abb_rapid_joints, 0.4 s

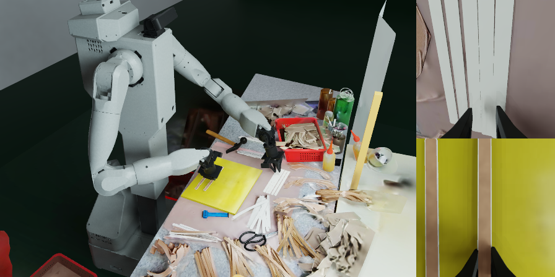R joints -1 -31 36 111 33 -43 67, 381 -45 29, 6 41 -91, 99 -13 1, 11. L joints 34 28 -52 -78 -44 28 63, 659 124 28, 34 -4 -94, -93 15 -34, 21. Camera 884 -1516 1327, -28 78 -56, 94 34 0
T_ROB_R: MoveAbsJ [-1.0,-30.8,35.8,110.8,32.5,-43.4,67.1], vmax, fine, tool0;
T_ROB_R: g_MoveTo 10.8;
T_ROB_L: MoveAbsJ [34.4,28.5,-52.2,-78.3,-44.3,27.7,63.0], vmax, fine, tool0;
T_ROB_L: g_MoveTo 21.1;

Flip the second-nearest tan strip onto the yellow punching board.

T_ROB_R: MoveAbsJ [-0.8,-30.6,35.5,110.5,31.7,-42.7,67.1], vmax, fine, tool0;
T_ROB_R: g_MoveTo 0.0;
T_ROB_L: MoveAbsJ [34.3,28.3,-51.9,-78.3,-43.9,27.3,62.8], vmax, fine, tool0;
T_ROB_L: g_MoveTo 22.0;
